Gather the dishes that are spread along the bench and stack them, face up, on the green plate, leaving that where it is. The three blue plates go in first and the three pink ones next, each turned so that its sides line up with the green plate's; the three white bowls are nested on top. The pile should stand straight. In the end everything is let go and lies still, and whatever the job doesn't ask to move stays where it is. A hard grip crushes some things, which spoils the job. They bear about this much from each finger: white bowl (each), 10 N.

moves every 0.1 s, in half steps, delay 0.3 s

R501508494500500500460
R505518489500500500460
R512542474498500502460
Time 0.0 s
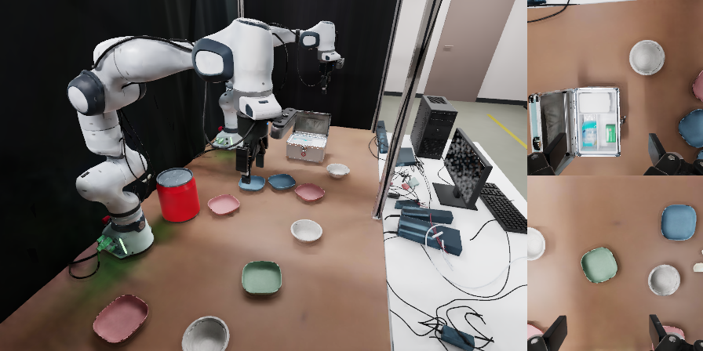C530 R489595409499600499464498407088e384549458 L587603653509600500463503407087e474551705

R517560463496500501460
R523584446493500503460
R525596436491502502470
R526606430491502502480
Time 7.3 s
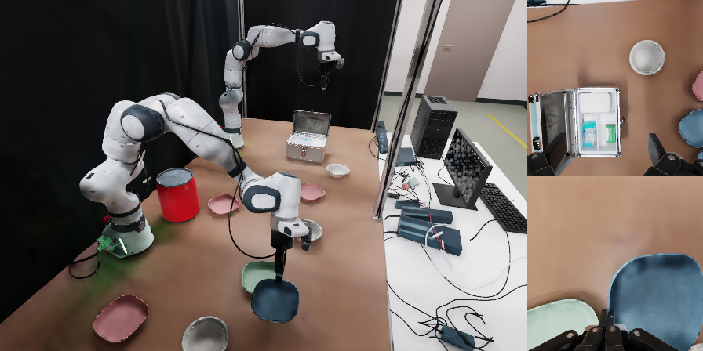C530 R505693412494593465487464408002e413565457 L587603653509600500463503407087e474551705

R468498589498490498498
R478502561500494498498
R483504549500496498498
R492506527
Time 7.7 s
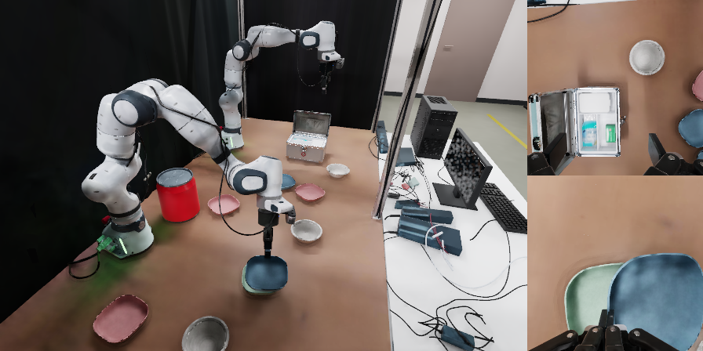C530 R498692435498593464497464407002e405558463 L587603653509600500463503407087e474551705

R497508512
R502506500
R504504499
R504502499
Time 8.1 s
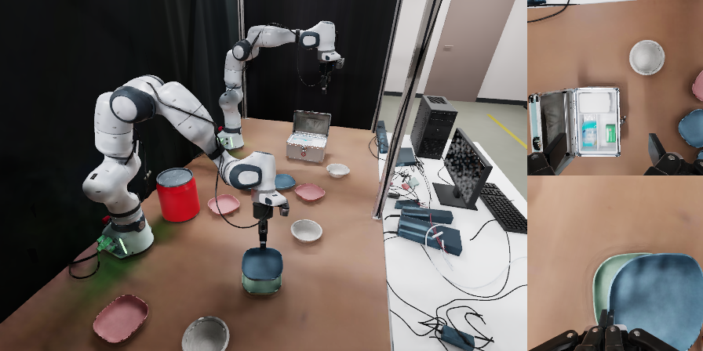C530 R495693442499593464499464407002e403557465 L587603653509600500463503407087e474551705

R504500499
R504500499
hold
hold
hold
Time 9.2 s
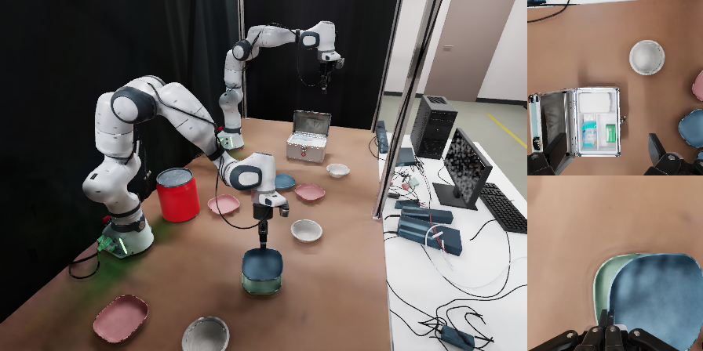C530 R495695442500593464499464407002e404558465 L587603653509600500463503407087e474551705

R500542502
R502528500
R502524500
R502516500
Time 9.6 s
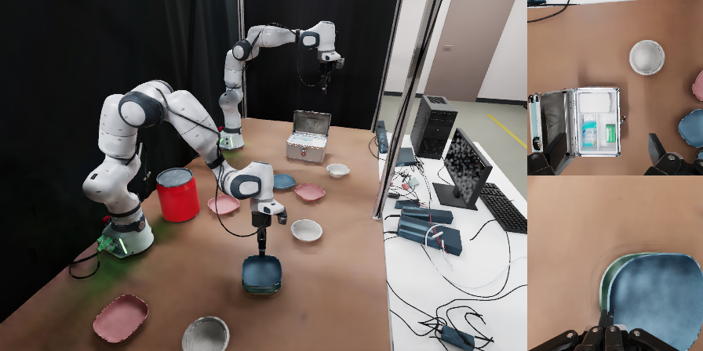C530 R494705442500593463501463407002e409561465 L587603653509600500463503407087e474551705

R502510500
hold
hold
hold
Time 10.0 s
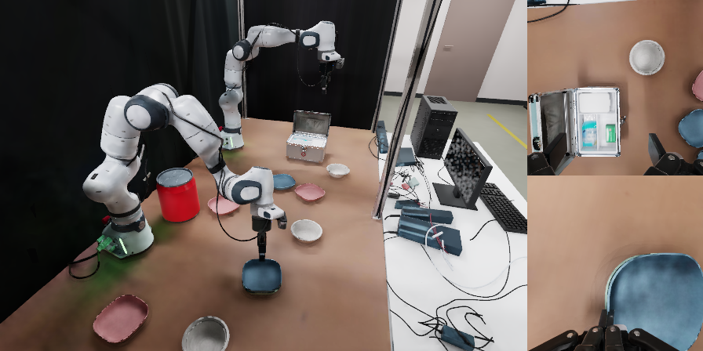C530 R494709442500593463501463407002e411563465 L587603653509600500463503407087e474551705

hold
R500500500500500500514
R500500500500500500512
R500500500500500500511
hold
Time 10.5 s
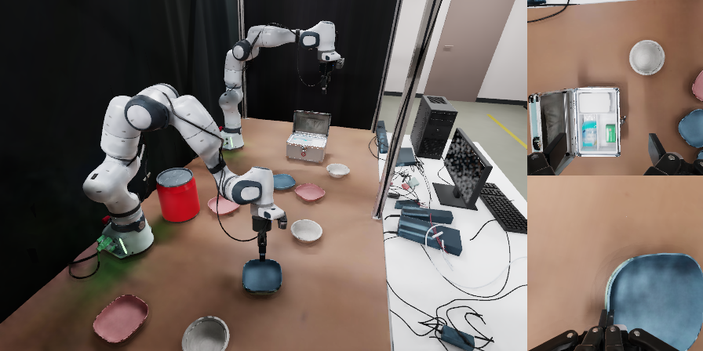C530 R494709442500593463501463407004e412563465 L587603653509600500463503407087e474551705

R499488504
R499476506
R492462533500498502500
R482458560502496502500
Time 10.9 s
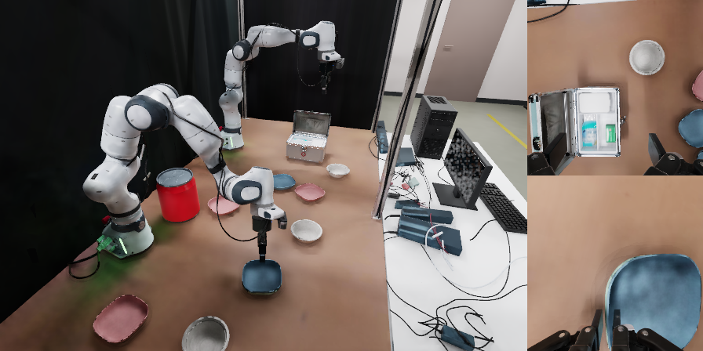C530 R495708442501593463501463407015e410562466 L587603653509600500463503407087e474551705

R474464599502488502500
R468470616500482500500
R465478629500474500500
R467480630500470500500
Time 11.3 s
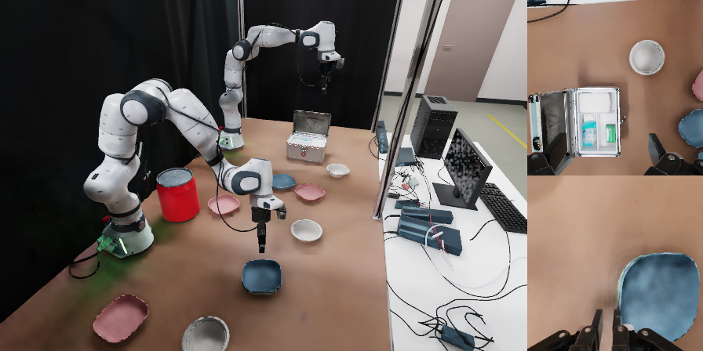C530 R493701454502593463505463407015e406559469 L587603653509600500463503407087e474551705

R467486628500468500500
R467488628500464502500
R467490630500460502500
R469490628500460500500
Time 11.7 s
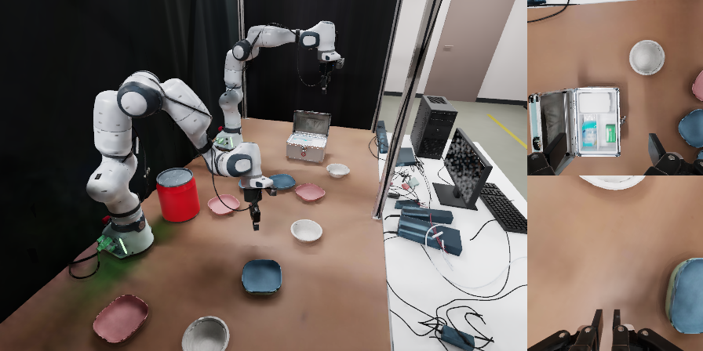C530 R486697482510593465525464410015e399555475 L587603653509600500463503407087e474551705

R469492626500460500500
R469492628500458500500
R471492629500456500500
R472494631500456500500
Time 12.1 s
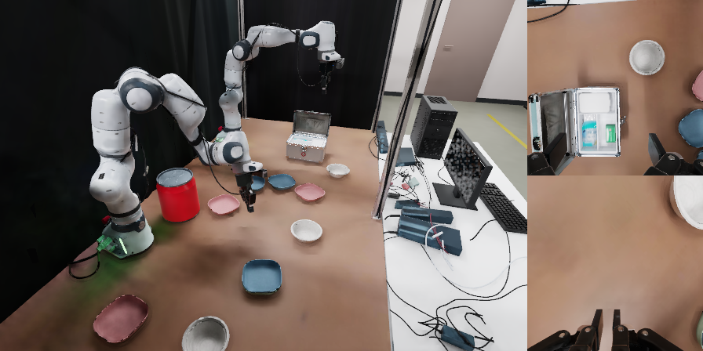C530 R480696510520593470552464422015e395554481 L587603653509600500463503407087e474551705

R472496631500458500500
R474494632500460500500
R472494631500462502500
R473496629498464502500
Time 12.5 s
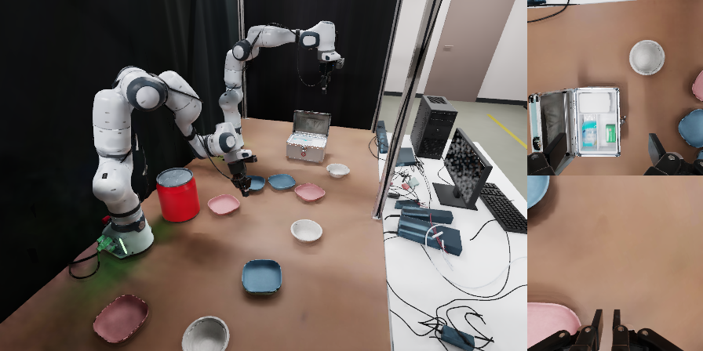C530 R473694542529593479576464446015e395555488 L587603653509600500463503407087e474551705

R475498630498468500500
R475502628498470500500
R479506612500478500500
R484508599500484500500
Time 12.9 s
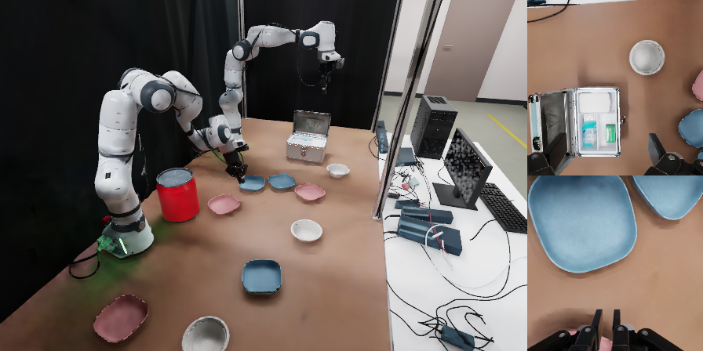C530 R467693566533593487587464465015e398559494 L587603653509600500463503407087e474551705

R490514572500488500500
R492520556498492502500
R499522524
R504520509
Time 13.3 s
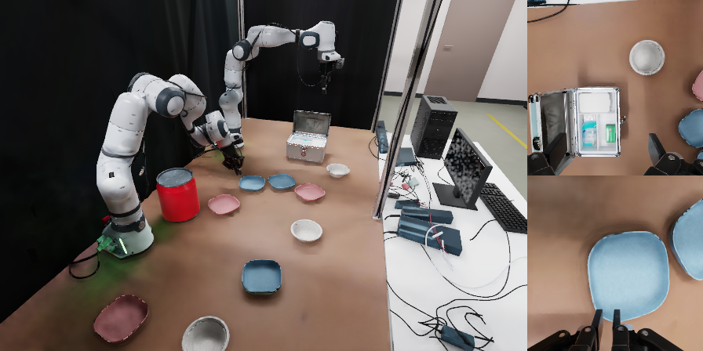C530 R463695588535593492591464478015e403565502 L587603653509600500463503407087e474551705

R505508497
hold
hold
hold
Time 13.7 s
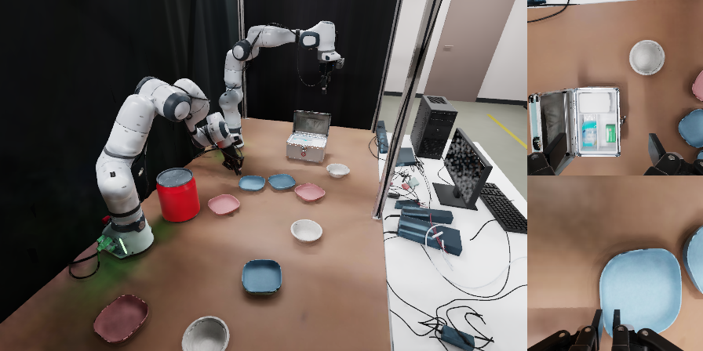C530 R463699591534594491591465479015e406569506 L587603653509600500463503407087e474551705

R500506500500498498510
R498516500500496498510
R498536498500492500507
R502550498502488500500
R506546499502492500500
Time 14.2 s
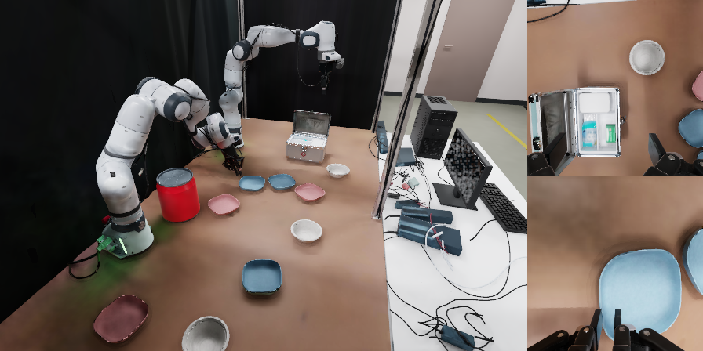C530 R462700591535593492591464481025e407570506 L587603653509600500463503407087e474551705

R506536499
R504518501
R503512503
R502506500
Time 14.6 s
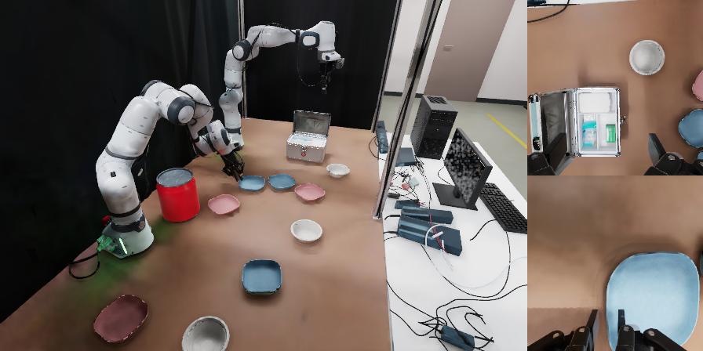C530 R463709590535594494592465485024e409573507 L587603653509600500463503407087e474551705

R504502501
hold
hold
R500504500500500500476
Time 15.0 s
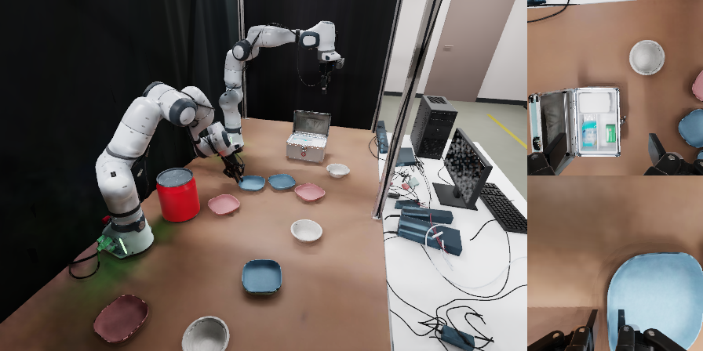C530 R463710590535593494592464485024e410574508 L587603653509600500463503407087e474551705

R500504500500500500476
R500504500500500500480
R502500500500500500490
R500500500
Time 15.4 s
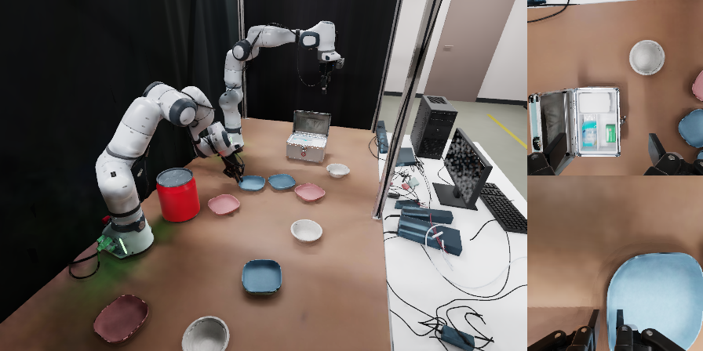C530 R463711590535593494592464485011e410574508 L587603653509600500463503407087e474551705

hold
R500488500
R500476500
R498444498
R497424495
R495432495
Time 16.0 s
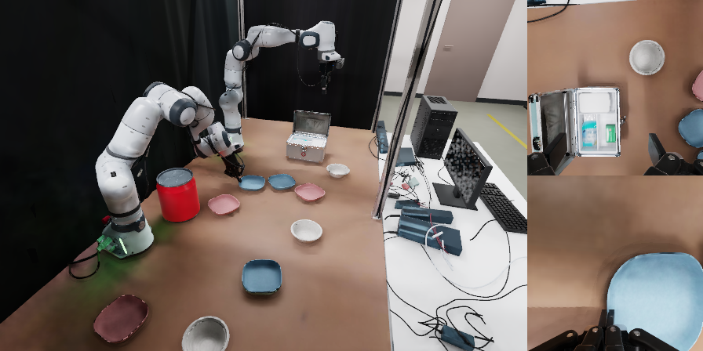C530 R464709591536593494592464485002e409572507 L587603653509600500463503407087e474551705

R495456495
R495488497
R499494496
R499498496
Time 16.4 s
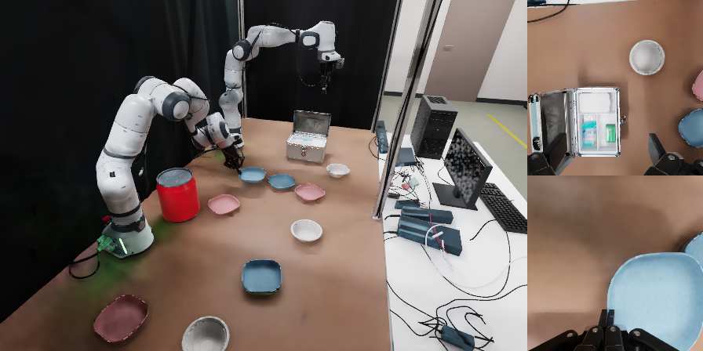C530 R464696591536593494592464485002e405567504 L587603653509600500463503407087e474551705

R497498497
R497498497
R497498497
hold
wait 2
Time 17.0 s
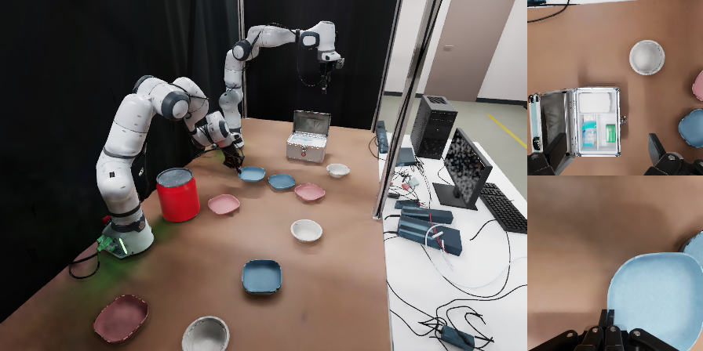C530 R464696590535593494592464485002e405567503 L587603653509600500463503407087e474551705

hold
R503500486
R506498475500502500498
R513496443500508500498
R516496422502514498498
R523496390502520498498
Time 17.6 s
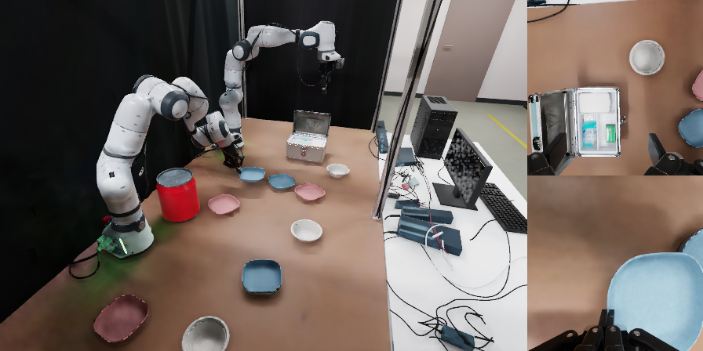C530 R464696588535593493592464485002e404565501 L587603653509600500463503407087e474551705

R524494376502526500498
R525494370500532500498
R524492376500532500498
R522494378500536500498
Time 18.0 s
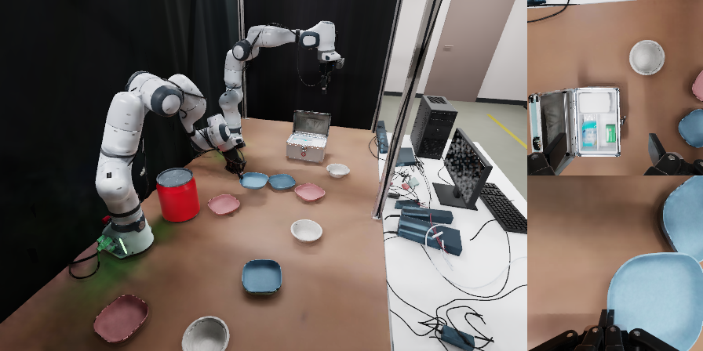C530 R470695563534593487588464468002e400559493 L587603653509600500463503407087e474551705

R526494375502538500498
R526494375502540498498
R524494374502542498498
R524494376500542500498
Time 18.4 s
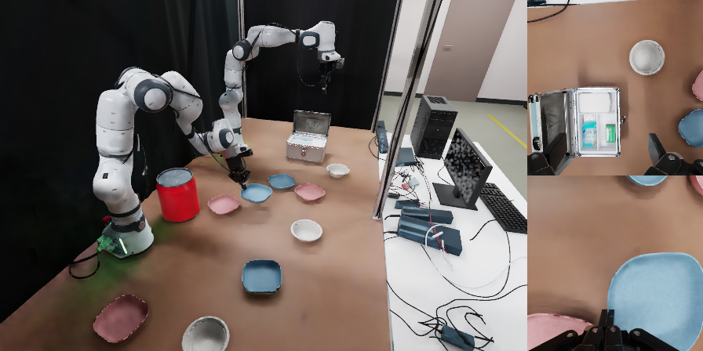C530 R474693539529593479577464448002e395555486 L587603653509600500463503407087e474551705

R526492377500542500498
R526494377500542500498
R526494375500542500498
R526494375500540500498
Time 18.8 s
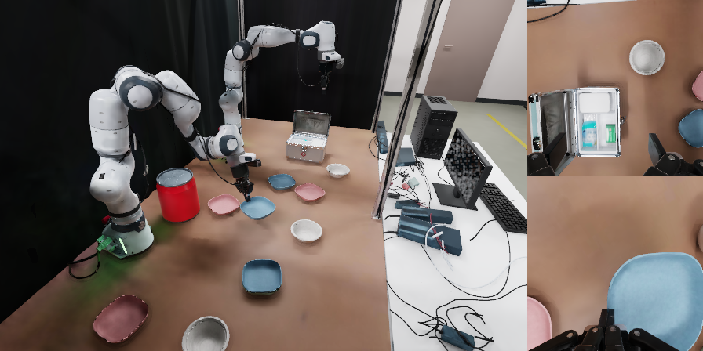C530 R480692509521593470554464424002e393552479 L587603653509600500463503407087e474551705

R528492377500538500498
R528494375500536498498
R530494376500536500498
R529498380500532500498
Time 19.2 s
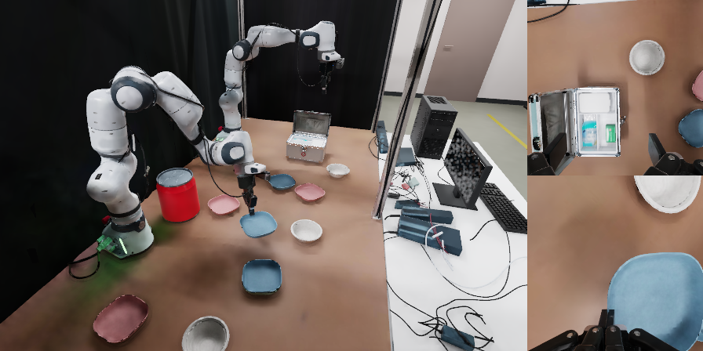C530 R485691485512593466532464412002e393552475 L587603653509600500463503407087e474551705

R530500384500528500498
R527502399500520500498
R522502413502516500498
R518506438500510500498
